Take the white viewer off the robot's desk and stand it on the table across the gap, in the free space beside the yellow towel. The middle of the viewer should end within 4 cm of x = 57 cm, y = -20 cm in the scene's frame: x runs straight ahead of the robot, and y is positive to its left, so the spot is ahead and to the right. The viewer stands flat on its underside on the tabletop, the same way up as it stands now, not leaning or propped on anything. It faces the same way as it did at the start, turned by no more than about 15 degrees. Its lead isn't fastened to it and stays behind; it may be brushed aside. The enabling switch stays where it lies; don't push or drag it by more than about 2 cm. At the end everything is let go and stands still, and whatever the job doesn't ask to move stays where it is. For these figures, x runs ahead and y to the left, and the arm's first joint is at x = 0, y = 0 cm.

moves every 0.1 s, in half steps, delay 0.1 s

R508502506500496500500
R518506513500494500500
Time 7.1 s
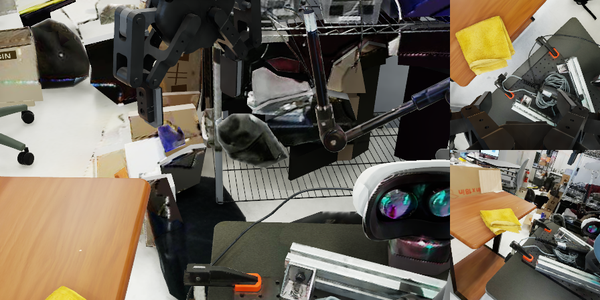C531 R494559365498600500572501569085

R544514533500484500500
R568522548500476500500
R604532575501462498500
R632540593501452498500
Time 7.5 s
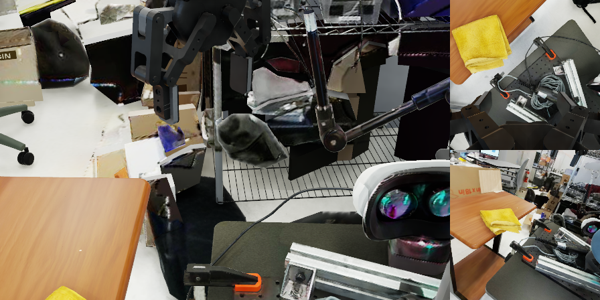C531 R498560368498600500568501573085

R655548610499442497500
R670554619499436497500
R678556626499434497500
R682558628499432497500
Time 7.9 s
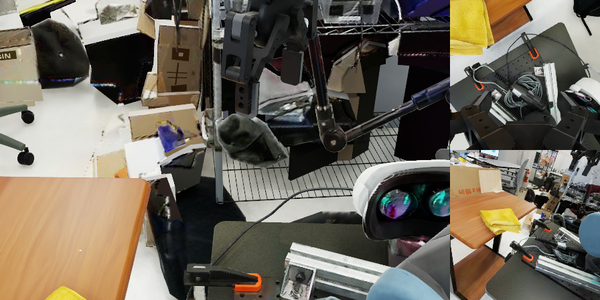C531 R515565381498600500551501586085

R687562630499430497500
R693564633501428498500
R696576635501426498500
R700586637501424498500
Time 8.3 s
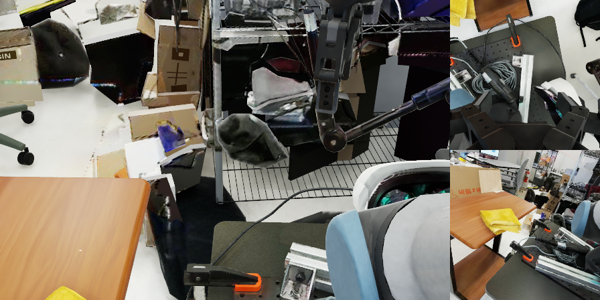C531 R534571396499600500528500596085

R692602630499426497500
R684616624499426497500
R660624605498432499500
R634628585498440499500
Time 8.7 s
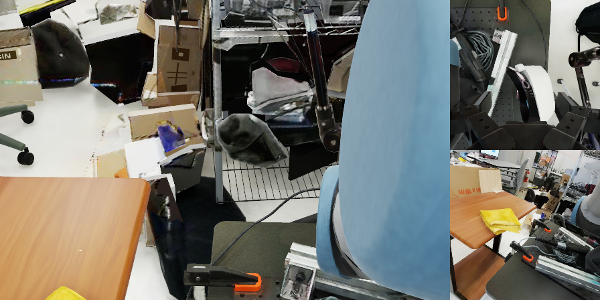C531 R554580411500600501501499600085

R596610558498458499500
R565588535500474500500
R538560519500486500500
R521538508499492502500
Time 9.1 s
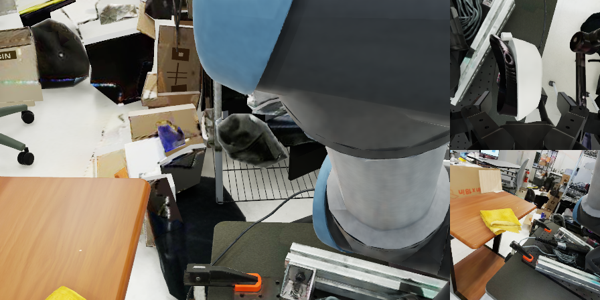C531 R568594420500600501480499598085

R510522503
R503514499
R501510498
R499508497
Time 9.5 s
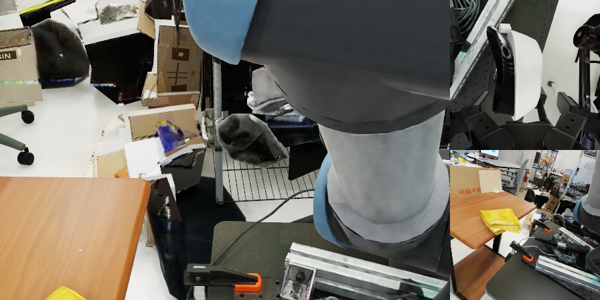C531 R569596421500600501478499598085

R499506497
R499504497
hold
hold
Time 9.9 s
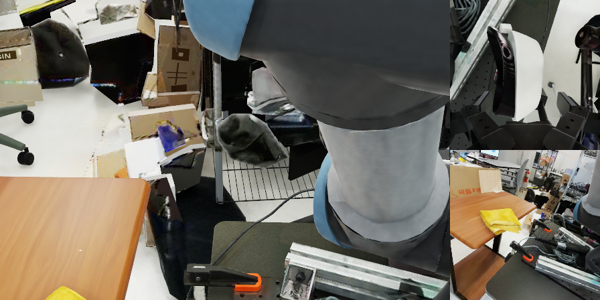C531 R569597421500600500478500598085

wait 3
R500508500
R500520500
R502546501
R502570501
R502592501
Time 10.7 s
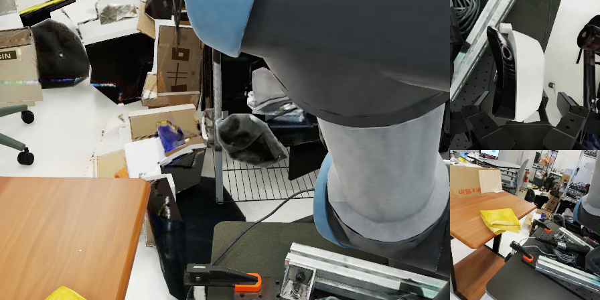C531 R569600420500600500478500598085

R500606500
R500602500
R500594500
R500578500
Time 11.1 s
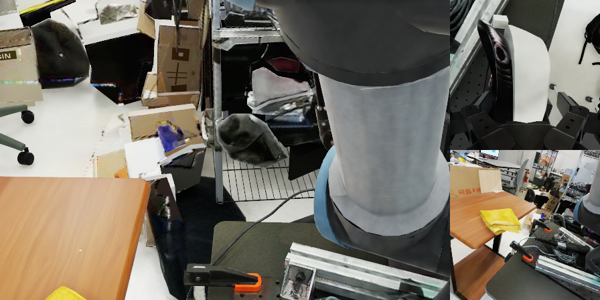C531 R569612421500600500478500598085

R500562500
R500542500
R500526500
R500514500
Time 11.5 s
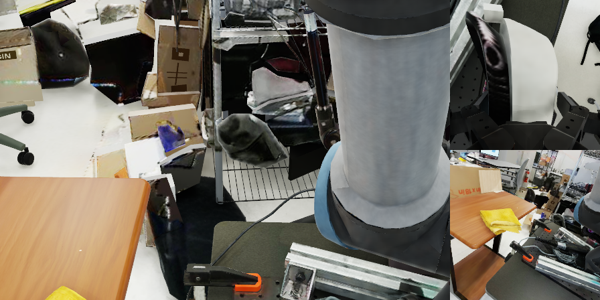C531 R569619421500600500478500598085

R500508500
hold
hold
hold
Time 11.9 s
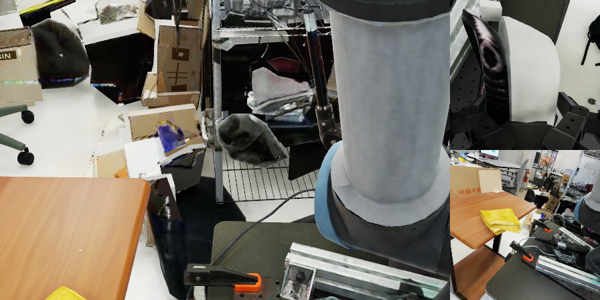C531 R569621421500600500478500598085

hold
hold
hold
hold
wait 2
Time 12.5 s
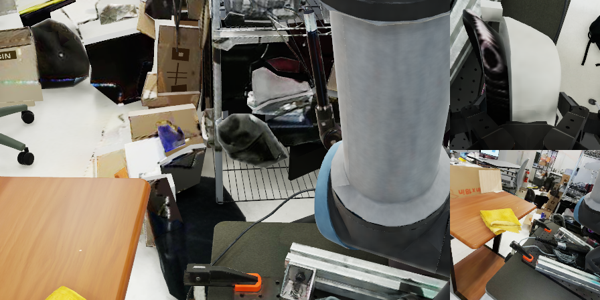C531 R569621420499600500478500598085

hold
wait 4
R500498500501498498460
R500498500501498498460
R500496500501498498460
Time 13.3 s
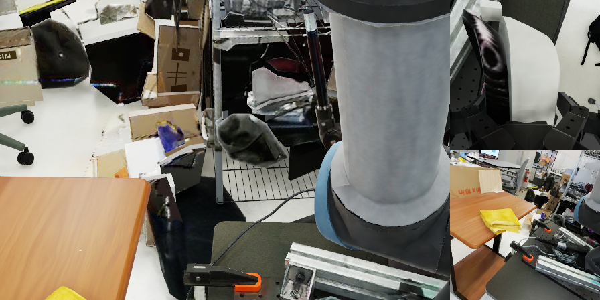C531 R569620421500600500478500598085

hold
R500490500498500499460
R500482500500500500460
R500460500500500500460
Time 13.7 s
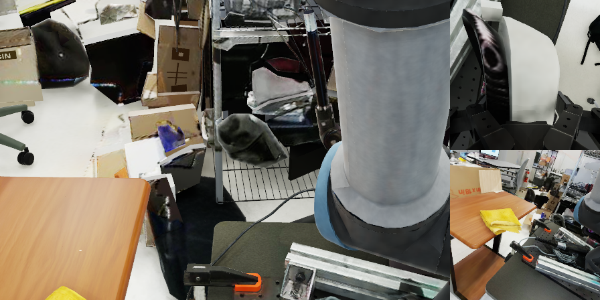C531 R569620421500600500477500597076

R500440500
R496406500
R491376500
R470360501
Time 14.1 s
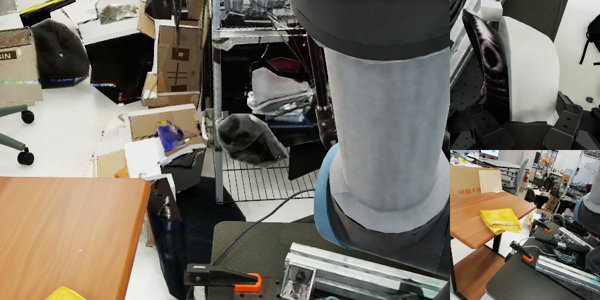C531 R569611421500600500477500597076

R451350500
R417368501
R388386500
R352418500
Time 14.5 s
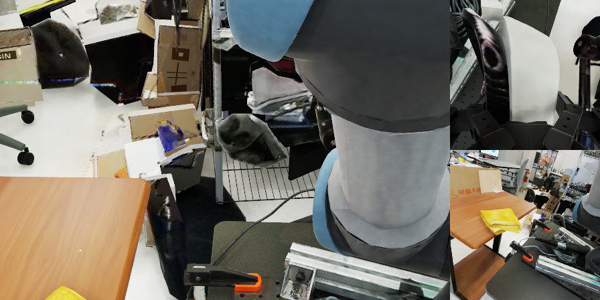C531 R563596421500600500477500597076

R325444501
R301468500
R287484500
R278494500
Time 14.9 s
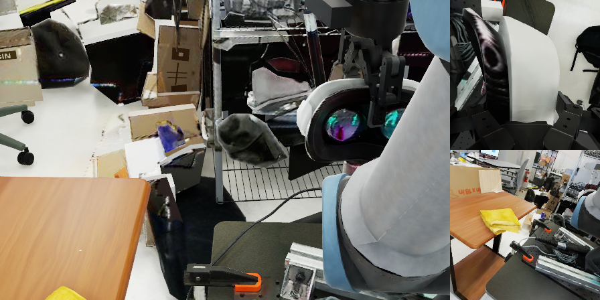C531 R544588421500600501477500597076

R272498499
R269500500
R267502499
R267502499
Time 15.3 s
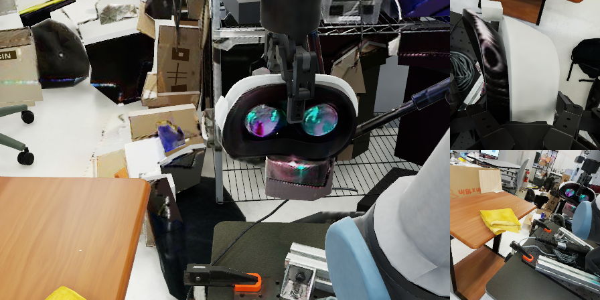C531 R517587422500600500477500597076

R267504499
R268504502
R268506502
R268514502
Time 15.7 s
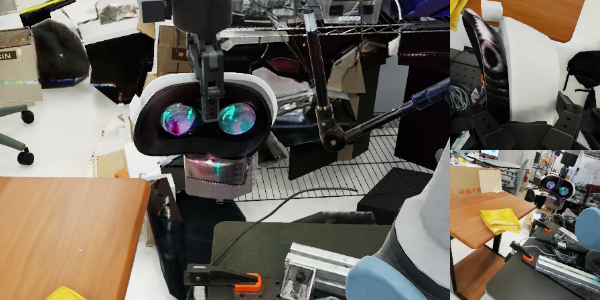C531 R490587422500600500477500597076

R271524501
R278546500
R287564500
R316576501
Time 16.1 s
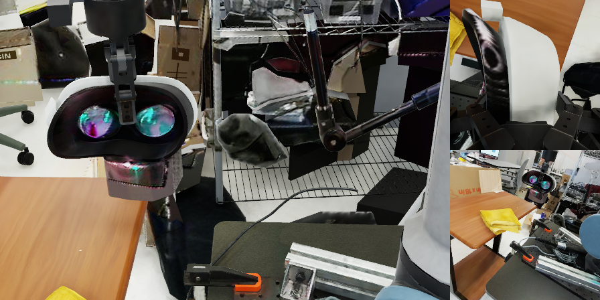C531 R463590422500600500477500597076

R343582501
R383572501
R415560500
R446542500
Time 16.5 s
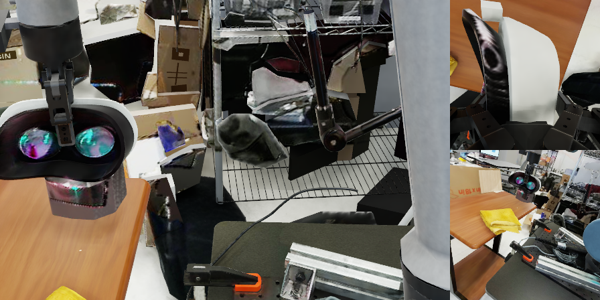C531 R443598423500600501477500597076

R469526500
R484516501
R493510501
R496506503
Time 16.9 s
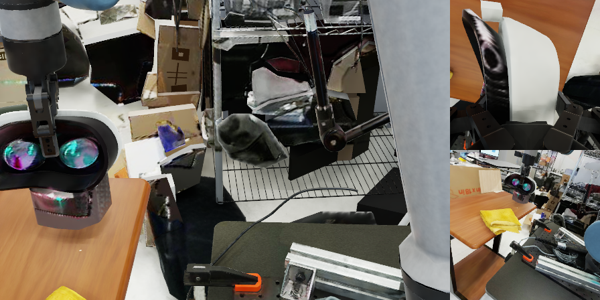C531 R438602422500600501477500597076

R497504501
R499504502
hold
hold
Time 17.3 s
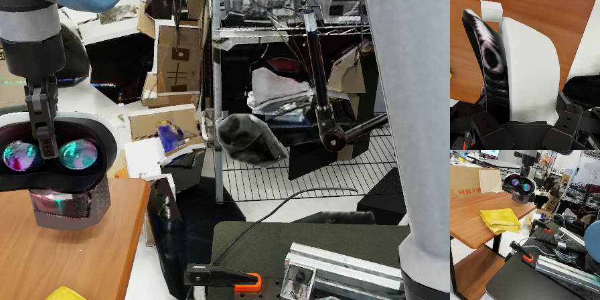C531 R438602423500600500477500597076

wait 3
R500506500
R500514500
R500526500
R500538500
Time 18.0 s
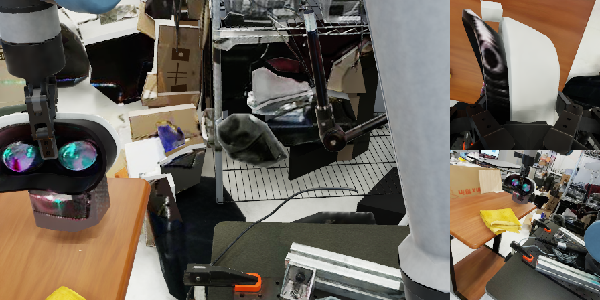C531 R438603423500600501477500597076

R503540499
R503536499
R503530499
R503526499
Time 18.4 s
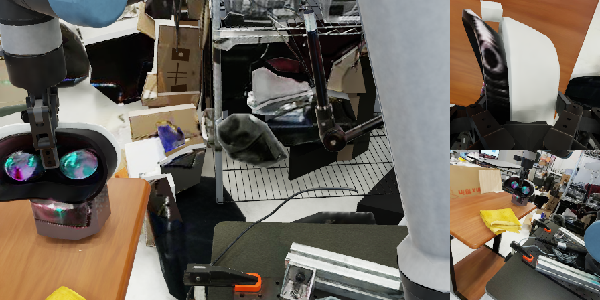C531 R437607423500600501477499597076

R503518499
R503514499
R503508499
R503506499
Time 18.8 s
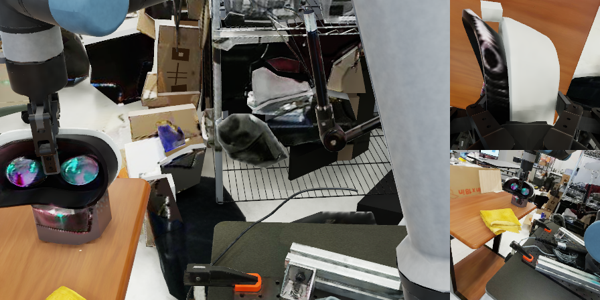C531 R437609423500600501477499597076

R503504499
R503504499
R503504499
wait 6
R503500499498500499514
R503500499498500499509
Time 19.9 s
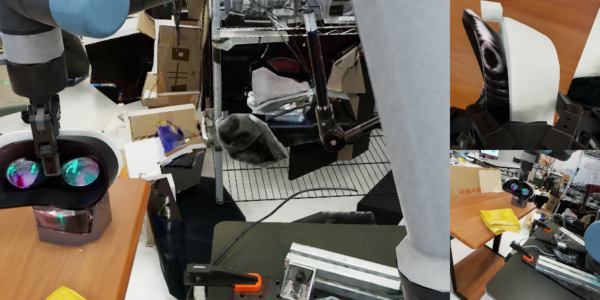C531 R438610423500600501477500597076

R503498499498500499509
R501498498498500499509
R501490498500500500509
R501482498
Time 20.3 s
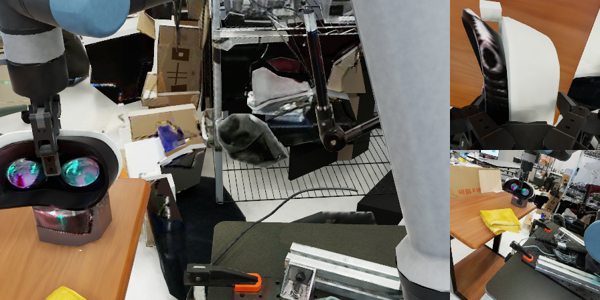C531 R438610423500600500478500597085

R500458500
R500436500
R499406502
R499382502
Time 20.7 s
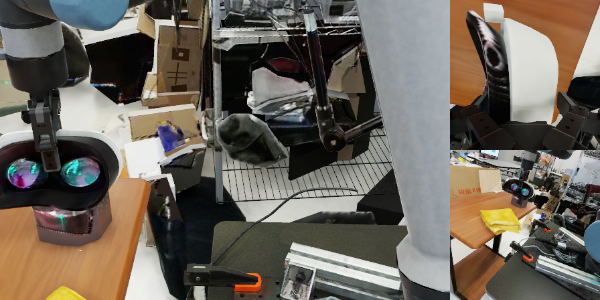C531 R438607423501600500478500597085

R505368503
R512360504
R520366505
R528374507
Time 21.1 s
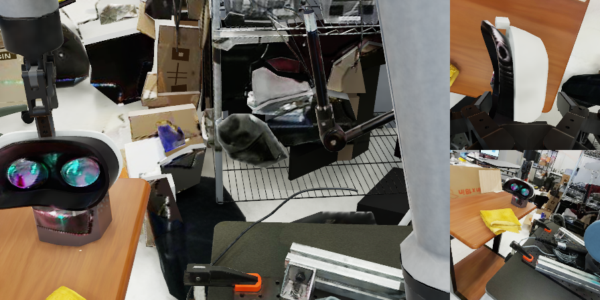C531 R439591423501600500478500597085

R528398507
R526420506
R518444505
R511464501
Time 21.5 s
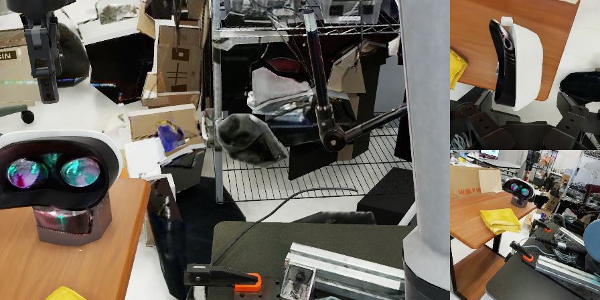C531 R442581424501600500478500598085

R506476501
R503484499
R502486501
R500488500
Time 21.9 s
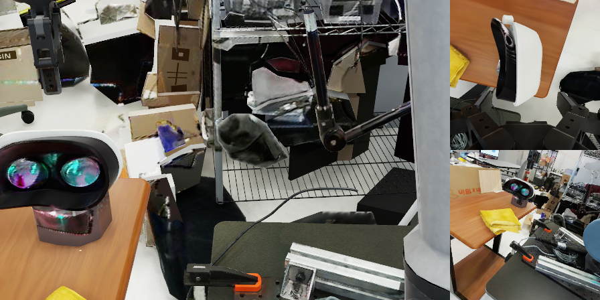C531 R443579424501600500478500598085

R500490500
R500492500
R500496500
hold
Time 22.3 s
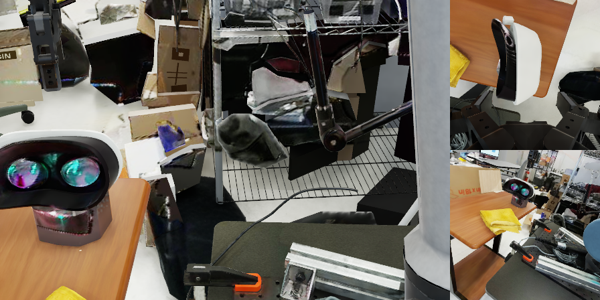C531 R443577424500600500478500597085

hold
hold
hold
hold
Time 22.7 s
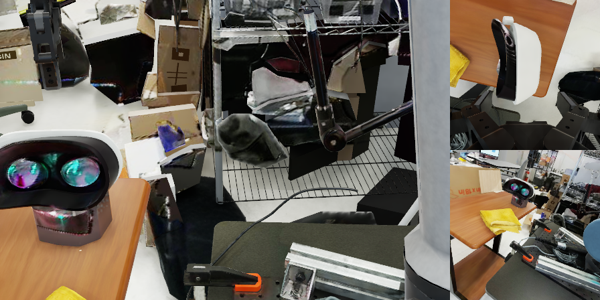C531 R443577424500600500478500597085

hold
hold
hold
hold
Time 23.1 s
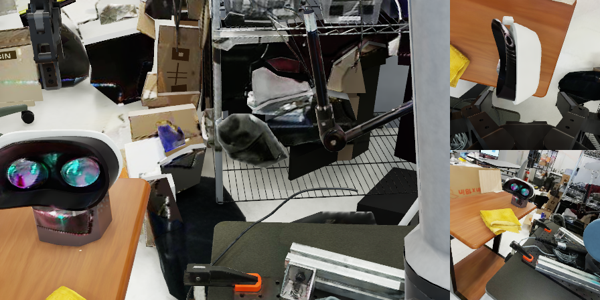C531 R443577424500600500478500597085

hold
hold
hold
hold
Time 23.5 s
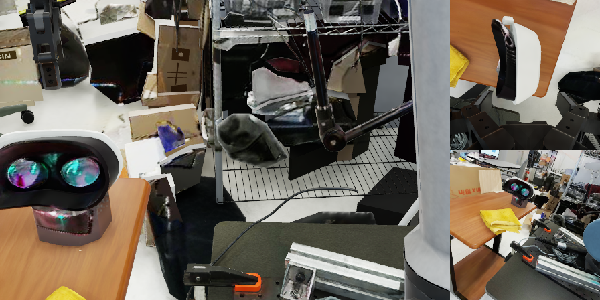C531 R443577424500600500478500597085

done
